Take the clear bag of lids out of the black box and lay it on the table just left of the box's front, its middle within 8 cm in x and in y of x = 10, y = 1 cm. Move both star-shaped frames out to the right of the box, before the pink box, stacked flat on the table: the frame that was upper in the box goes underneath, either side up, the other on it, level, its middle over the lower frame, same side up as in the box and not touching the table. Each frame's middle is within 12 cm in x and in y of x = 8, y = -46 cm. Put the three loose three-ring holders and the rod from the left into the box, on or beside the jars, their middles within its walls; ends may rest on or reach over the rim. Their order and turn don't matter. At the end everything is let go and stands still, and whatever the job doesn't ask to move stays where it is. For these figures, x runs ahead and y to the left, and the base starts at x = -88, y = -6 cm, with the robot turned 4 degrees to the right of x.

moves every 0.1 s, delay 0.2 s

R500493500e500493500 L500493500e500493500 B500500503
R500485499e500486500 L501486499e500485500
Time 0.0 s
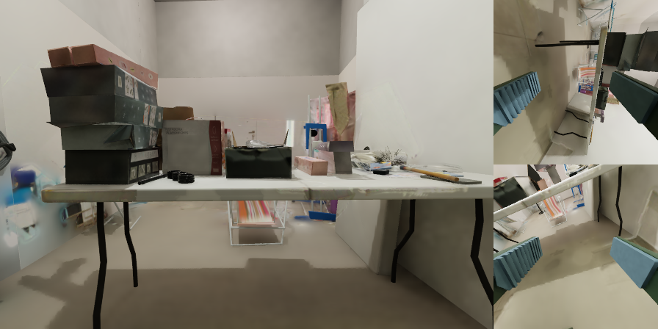C504 R621548308502537593595529487086e689555212 L383544308499534594498406534086e311558251 E500506

R500483499e500483500 L502484499e500483500
R500484499e501482500 L502484499e499482500
R500481499e501480500 L501482499e499480500
R500483499e502481501 L501484499e499481500
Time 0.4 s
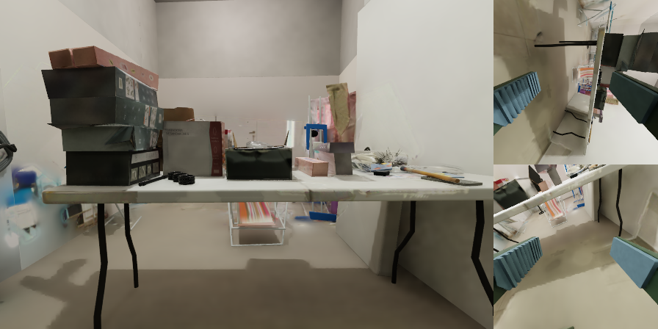C506 R620547309503537593594530485086e686554211 L381542311500535594498406535086e309557254 E500506

R500480499e502479501 L502483500e499479500
R500480499e501479500 L502483500e499479500
R500483499e501480500 L501483499e499481500
R499481499e502479500 L501482499e499479500
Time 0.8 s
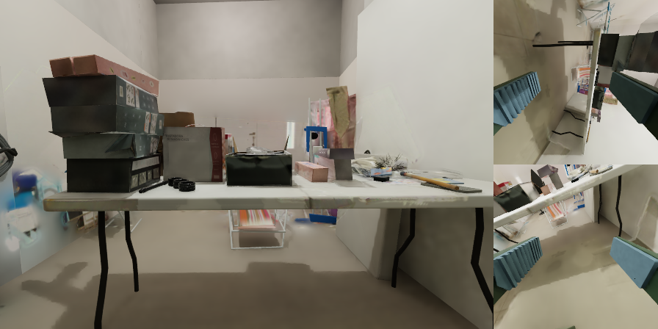C506 R620544310501537593595530487086e687552214 L381541310499535594498406535086e310555252 E500506

R499480499e501479500 L502483499e499479500
R500483499e502481500 L502484499e499480500
R500481499e502480500 L501482499e499479500
R500481499e502480500 L501483500e499480500
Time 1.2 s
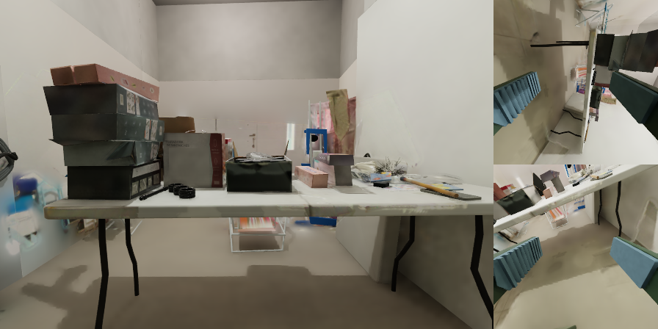C506 R619548311501537593595529487086e687555214 L380544309498535594498406535086e310559251 E500506

R500483499e502481501 L502484499e499480500
R500487499e502486501 L502489499e499485500
R500488499e501486500 L501489500e499486500
R500485499e501483500 L501486500e499484500
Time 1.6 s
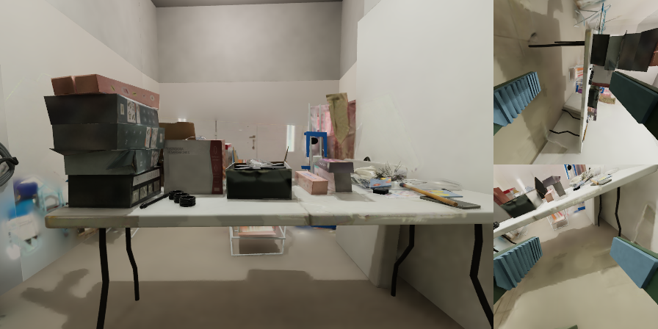C505 R620544307502537593595529486086e686552210 L382540309499535594498406534086e310555252 E500506

R500480499e501480500 L502483499e499480500
R499480499e501480501 L502483499e500480500
R500483499e501481500 L501484499e499482500
R500491499e502488500 L501491499e499488500
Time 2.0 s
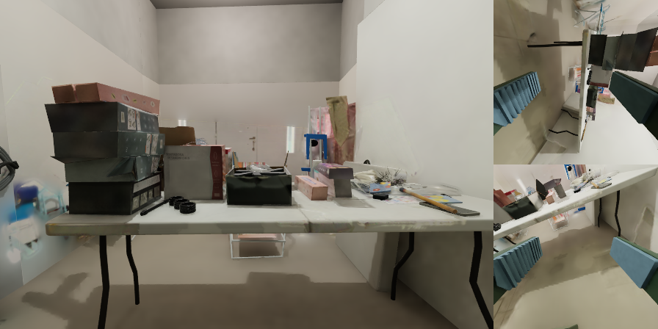C506 R618546311501537593595529487086e686554215 L380542310498535594497406535086e309557251 E500506

R500488499e502485500 L501489499e499485500
R500484499e502482500 L502486499e499482500
R500480499e502479501 L502482500e499478500
R500481499e501479500 L501482500e499480500
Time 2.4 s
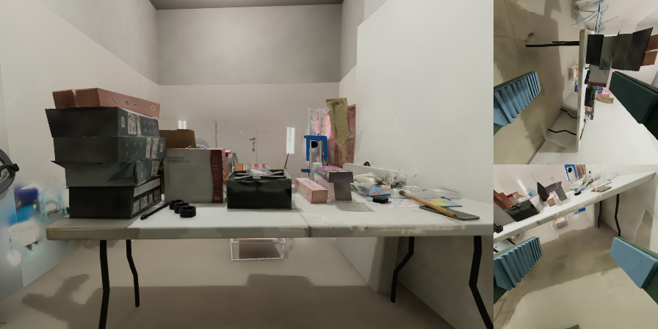C506 R617545308503537593594529485086e683553210 L378541310500535594498406535086e307556253 E500506

R500483499e502480500 L501484499e499481500
R499487498e502485501 L502490499e499486500
R500488499e502486500 L502490499e499486500
R500485499e501484500 L501486499e499484500
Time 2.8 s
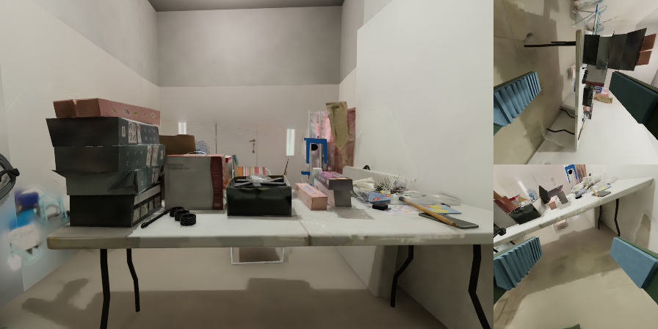C506 R621540306502537593595529487086e688548210 L382536306499535594498406535086e311551248 E500506

R500480499e501480500 L501482500e499480501
R500482499e502480500 L502484499e499481500
R500481499e502479501 L502483499e499479500
R499481499e501480500 L501482499e499480500
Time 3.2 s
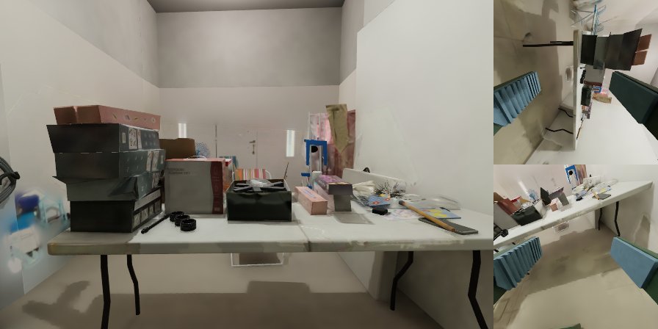C506 R620547305503537593594529485086e685554207 L381542308500535594498406535086e309558251 E500506

R499480499e501480500 L501483500e499480500
R500483499e502482501 L502484499e499481500
R500491499e502487500 L502491499e499487500
R500488499e502485500 L501489499e499486500
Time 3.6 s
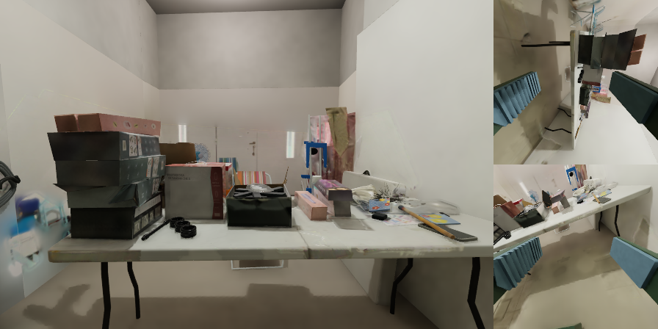C506 R620543304502537593595530486086e687551207 L382539304499535594498406535086e310555247 E500506

R500482499e501482500 L501485500e499482500
R500482499e502481500 L502484499e499481500
R500480499e502479501 L501482499e499479500
R500483499e502480500 L501484499e499481500
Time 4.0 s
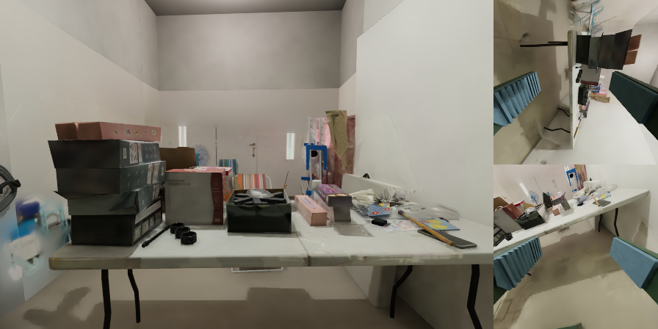C506 R617546312501537593595529487086e684554215 L378542311499535594497406535086e307557253 E500506

R499488499e502486500 L502490500e499486500
R500488499e502486500 L502490500e499486500
R500485499e502484500 L501486499e499483500
R500480498e501479501 L501482499e499479500
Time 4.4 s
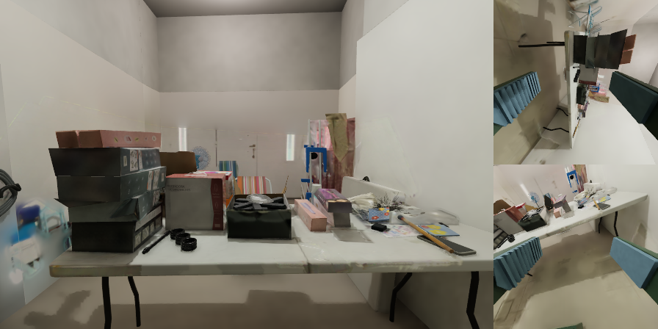C506 R615546312502537593595529486086e682553215 L376542312499535594498406535086e305556254 E500506

R500484499e502483500 L502486499e499482500
R499490499e502488500 L502491499e499488500
R499498499e502495501 L502499499e499495500
Re502496500 Le499497500
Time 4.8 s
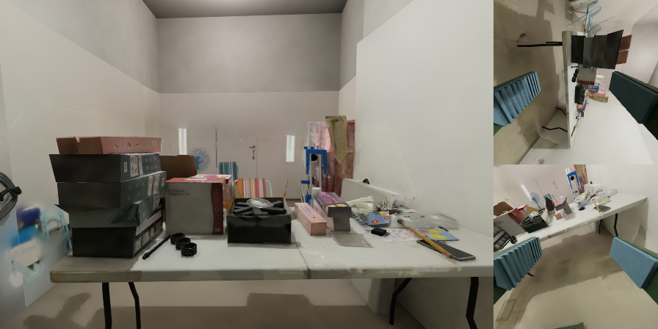C505 R620541311502537593595530486086e687549215 L381536312499535594498406535086e310552254 E500506

R500498499e502496500 Le499497500
R500498499e502496500 Le499497500
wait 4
B505500505
B510500511
B514501516
B517501519
B518501520
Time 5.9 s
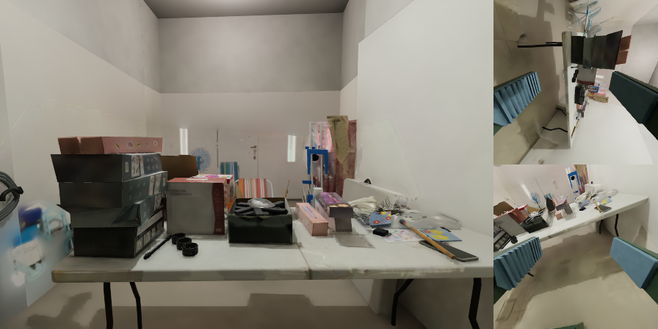C505 R619541312502537593595530487086e687548216 L381537312499535594498406535086e310551254 E500506

B519501520
B519501520
B519501520
B519501520
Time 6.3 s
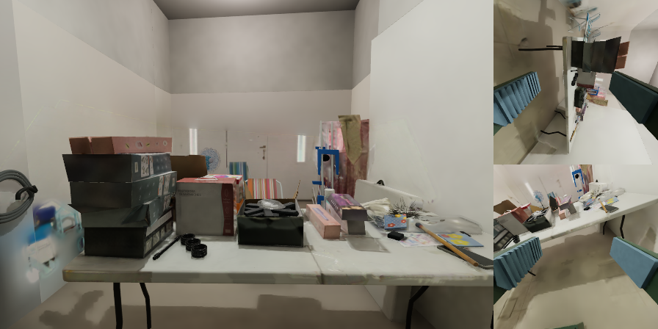C505 R620546311502537593595530486086e687553214 L382542312499535594498406535086e311556254 E500506

B518501520
B518502521
B518502521
B519502521
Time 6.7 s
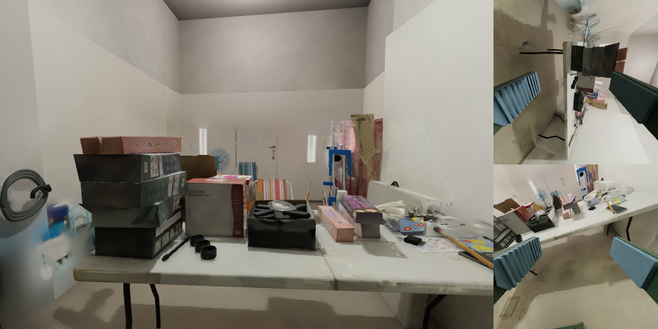C505 R619546311501537593595530487086e687554215 L381542309498535594498406535086e310557250 E500506

B519502521
B519501520
B519501520
B519501520
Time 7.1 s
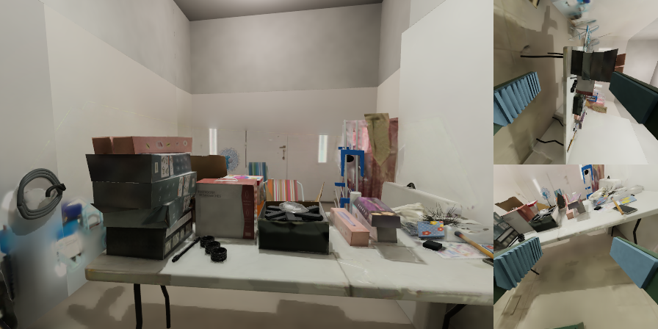C506 R617548313502537593595530487086e684556216 L378544313499535594498406535086e307559255 E500506

B519501520
B519502520
B518502521
B518502521
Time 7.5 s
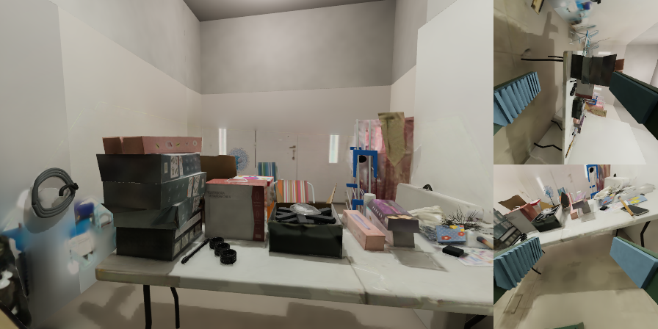C506 R617545312501537593595530487086e685553215 L379541311499535594498406535086e308556253 E500506

B518501521
B519501521
B519501521
B519501520
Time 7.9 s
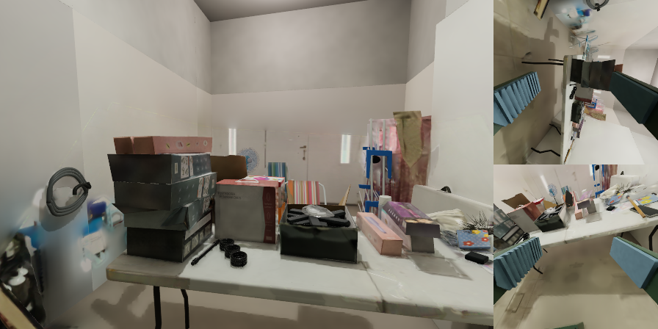C506 R620544307500537593595530488086e688551211 L381539303498535594497406535086e311554245 E500506

B519501520
B519502520
B519502520
B519502521
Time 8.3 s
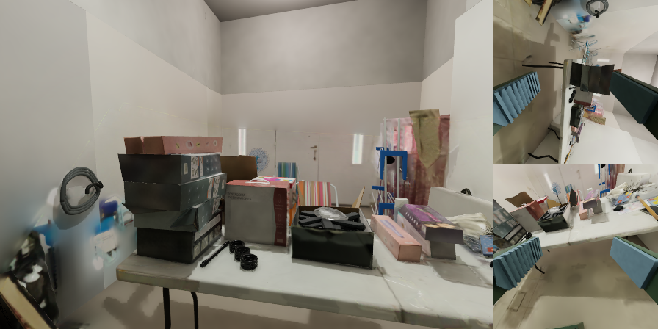C506 R617545312501537593595530487086e685553216 L379541310498535594498406535086e308556252 E500506

B518501521
B518501521
B518501521
B519501520
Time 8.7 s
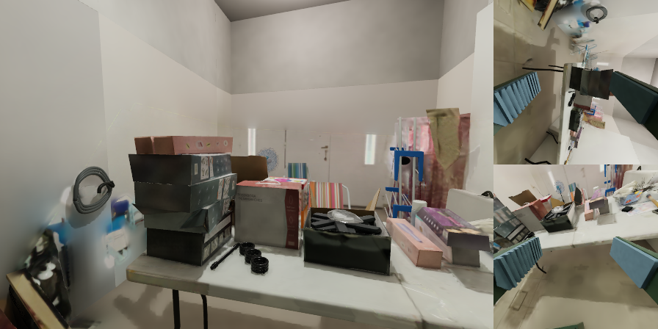C506 R622544310501537593595530487086e690552213 L384540307498535594498406535086e313555249 E500506

B519501520
B519501520
B519502520
B519502521
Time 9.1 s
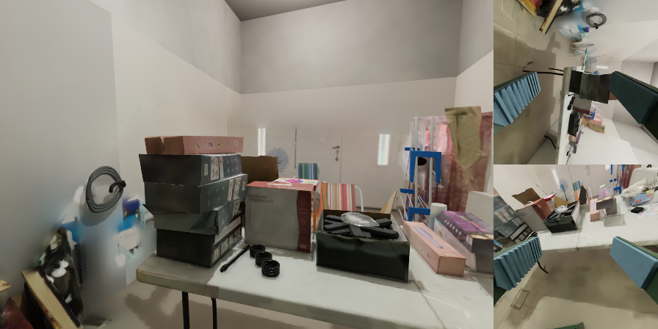C506 R619542312500537593595530488086e687550216 L381538309498535594498406535086e310553250 E500506

B519502521
B519501521
B519501521
B518501520
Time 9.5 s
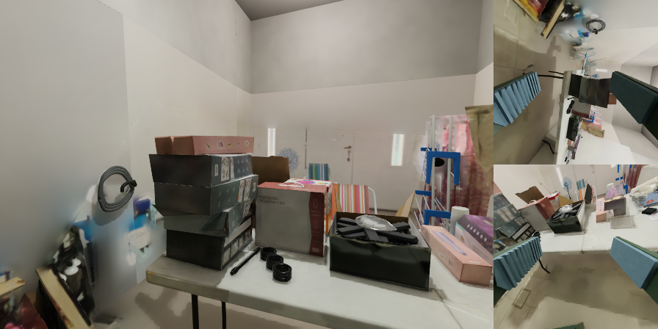C507 R617547312500537593595530489086e686554217 L379542307497535594497406535086e309557248 E500506

B518501520
B518501520
B519501520
B519501521
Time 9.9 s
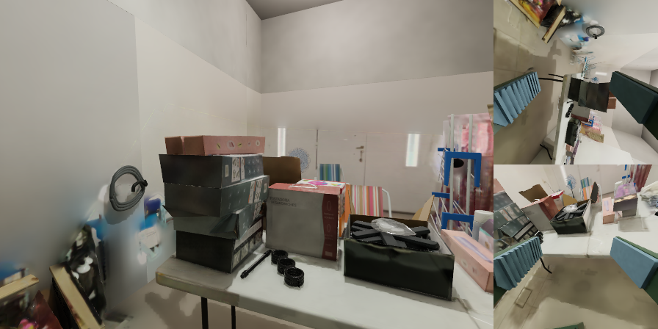C506 R616546315500537593595530488086e685554219 L378542311497535594497406535086e308557252 E500506

B519501521
B519502521
B519502521
B519502520
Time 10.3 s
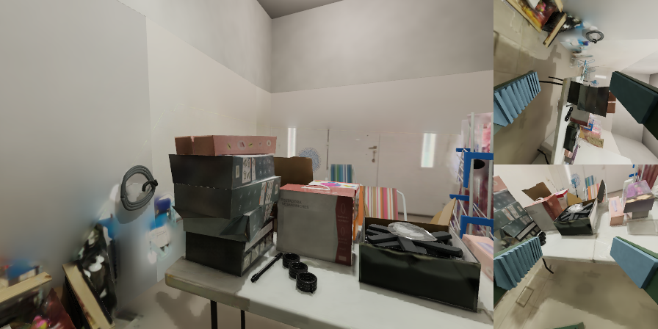C505 R618544311501537593595530488086e686551215 L379540308498535594498406535086e309554250 E500506

B519501520
B519501520
B519501520
B519501520
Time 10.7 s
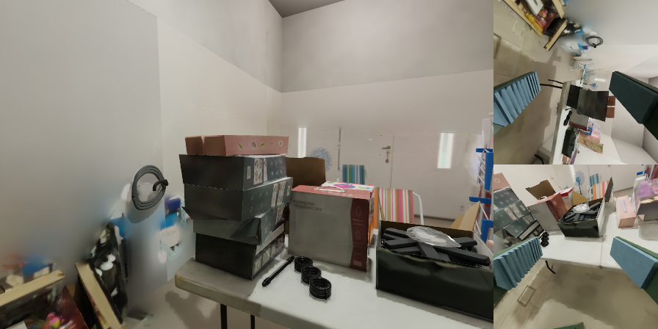C506 R618545313501537593595530487086e686553217 L380541311498535594498406535086e309555253 E500506

B519501521
B519501521
B519501521
B519501521
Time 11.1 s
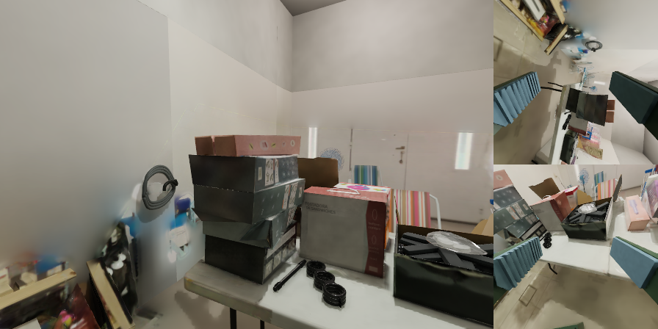C506 R619545310501537593595530487086e686553214 L381541309499535594498406535086e310555251 E500506

B519501520
B518501520
B518501520
B518501521
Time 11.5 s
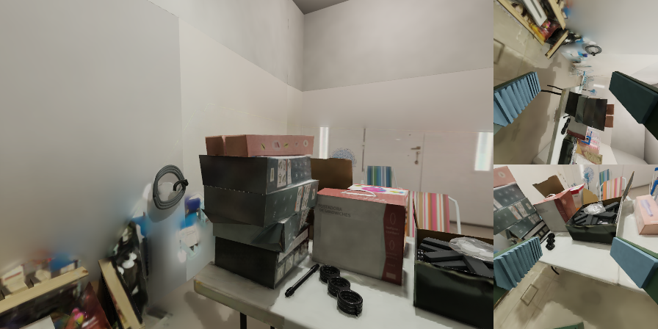C506 R619546311502537593595530487086e686554214 L381542310499535594498406535086e310557253 E500506

B519501521
B519501521
B519501520
B519501520
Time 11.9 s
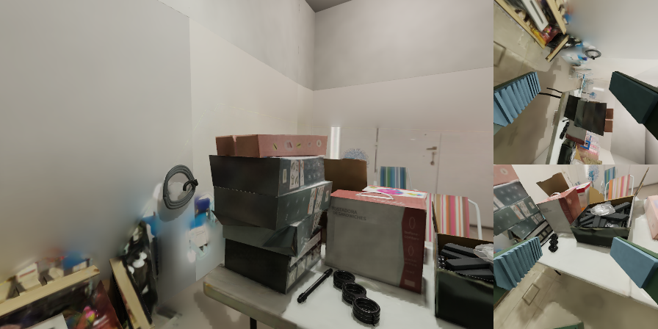C506 R620545312501537593595530488086e688552216 L381541309498535594498406535086e311555251 E500506

B519501520
B519501520
B519501521
B519501521
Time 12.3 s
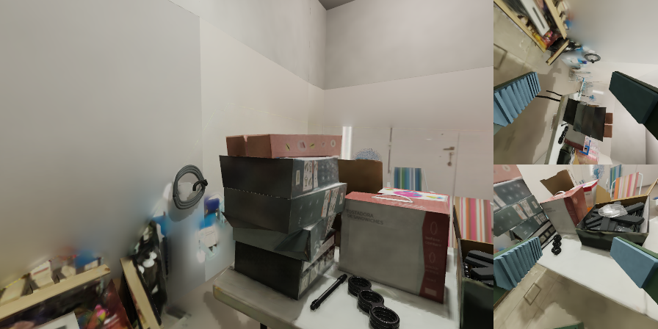C506 R618545310501537593595530487086e685552213 L379541309499535594498406535086e308555251 E500506

B519501521
B519501521
B519501520
B519501520
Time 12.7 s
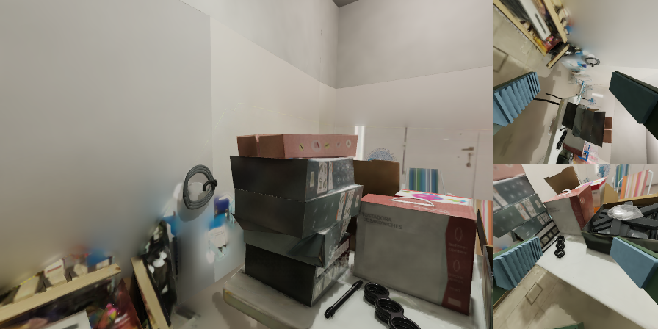C506 R614546311501537593595530487086e682553215 L376542309498535594498406535086e305556251 E500506

B519501520
B519501520
B519501521
B519501521
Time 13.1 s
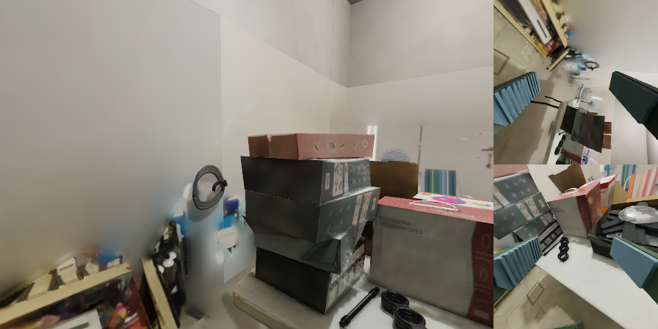C506 R616546314501537593595530487086e683553217 L378542312498535594498406535086e307556254 E500506

B519501521
B514501515
B509501509
hold
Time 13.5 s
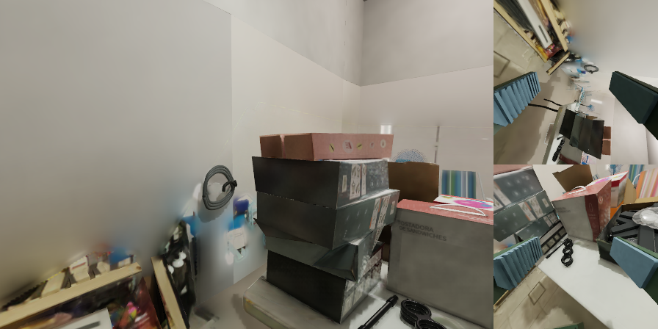C506 R617547311501537593595530487086e685554213 L379543309498535594498406535086e308557252 E500506

hold
hold
hold
hold
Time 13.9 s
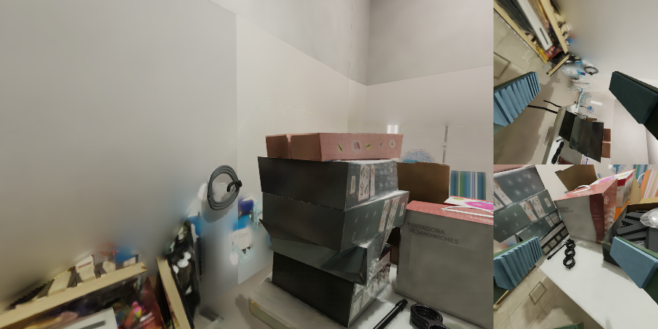C506 R620545306503537593594530486086e686553209 L382541308500535594498406535086e310556252 E497509

E242642
E242642
E288596
E358527
E430502
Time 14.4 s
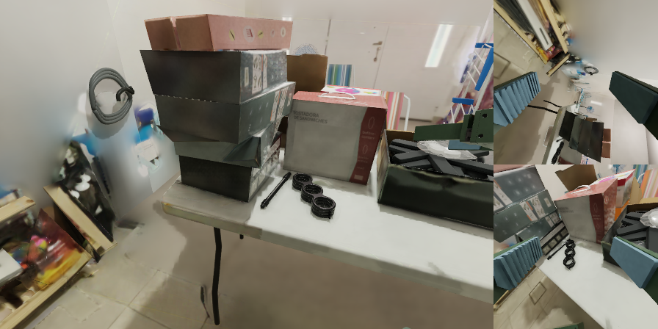C529 R584538351465537586592530525086e684546289 L365534256462535586484406531086e323549175 E473530

E483501
hold
hold
R503502512499498497500
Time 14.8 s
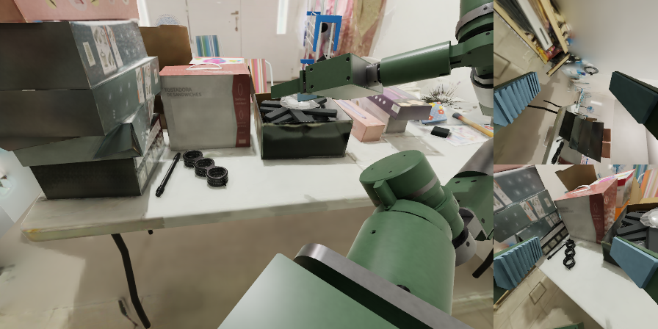C534 R521539373428537559569530566086e638548366 L373535186426535557471406520086e374550095 E449534

R506504524498497493500
R509506535495494487500
R511507543492491481500
R511506541491491480500
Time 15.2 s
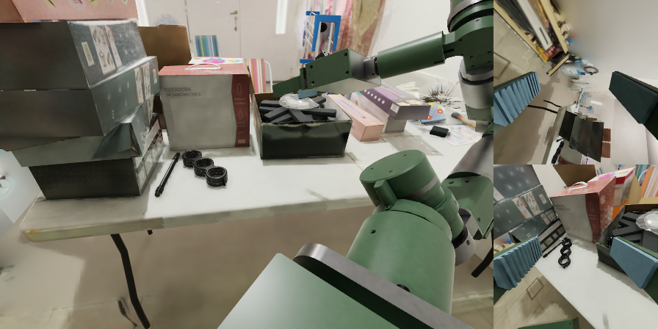C534 R524540382430546554569523569086e635550370 L373535186426535557471406520086e374550094 E449534

R511507538491491478500
R512505535492491478500
R512505534492491478500
R511505534491491478500
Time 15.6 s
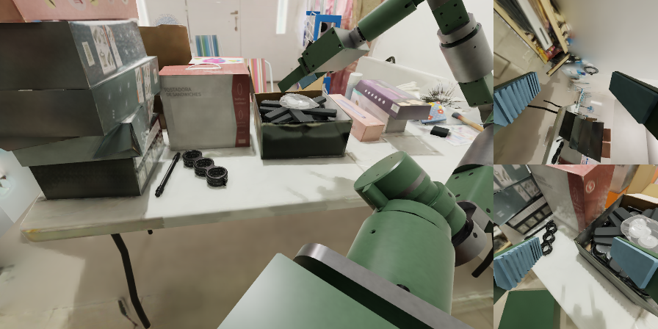C534 R528542397440570539564512576086e634543370 L373535186426535557471406520086e374550094 E449534

R511506532491491477500
R512506533492491477500
R513503534492491478500
R514505536492490477500
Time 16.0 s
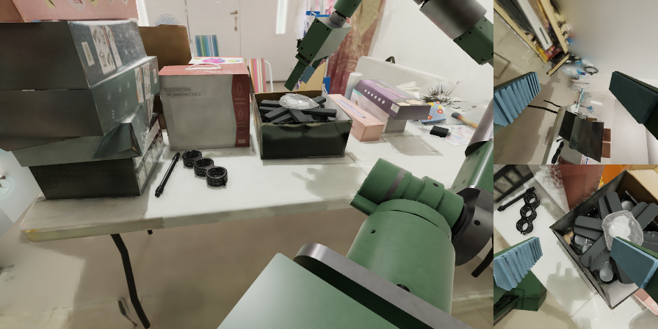C534 R534544412463590522554502584086e626519369 L373535186426535557471406520086e374550094 E449534

R514505540492490477500
R515506542493492480500
R516507543494494482500
R509514526497497490500
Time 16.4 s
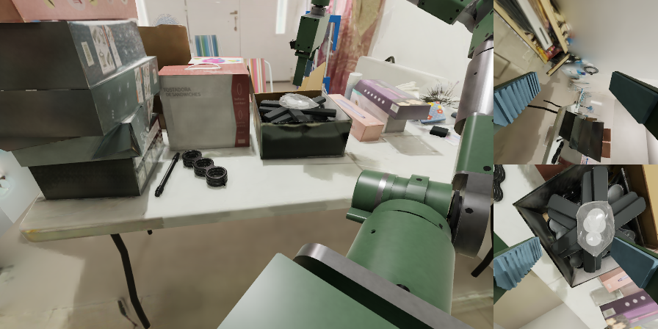C534 R541545428492599507539496592086e607502374 L373535186426535557471406520086e374550094 E448534

R502521510499499496500
R501512503
R501502500
R500500500
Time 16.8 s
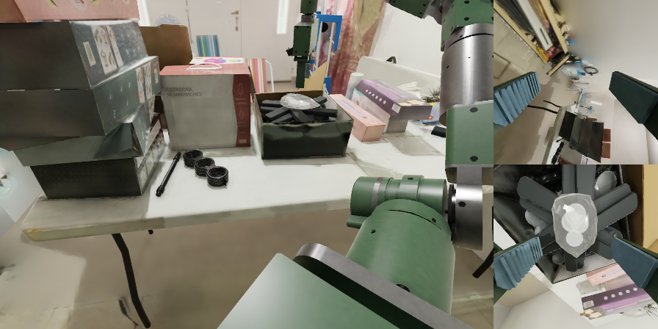C534 R545550437505600503534495594086e596499378 L373535186426535557471406520086e374550094 E448534

hold
R499514501
R498527502
R499533501
R500534500
